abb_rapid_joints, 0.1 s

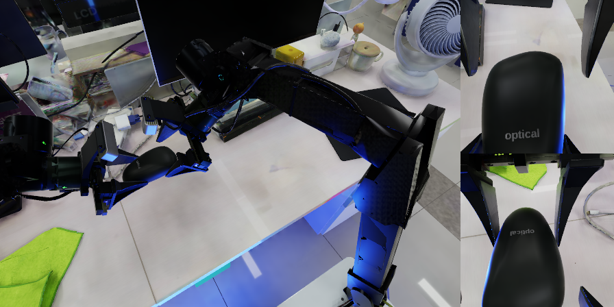R joints 20 107 107 -62 -40 -53, 384 -62 200, 11 71 -69, 99 -16 -1, 88. L joints -20 120 108 -52 58 64, 395 -2 173, -10 -87 -48, -99 13 -3, 59. Camera 67 -24 600, 52 -30 -80, -50 -87 0
T_ROB_R: MoveAbsJ [20.1,107.3,106.9,-62.3,-39.8,-52.9], vmax, fine, tool0;
T_ROB_R: g_MoveTo 87.8;
T_ROB_L: MoveAbsJ [-20.4,120.1,108.4,-52.3,57.6,64.3], vmax, fine, tool0;
T_ROB_L: g_MoveTo 59.0;

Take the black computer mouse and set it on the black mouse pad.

T_ROB_R: MoveAbsJ [20.8,108.0,105.9,-60.2,-38.7,-51.7], vmax, fine, tool0;
T_ROB_L: g_MoveTo 18.7;
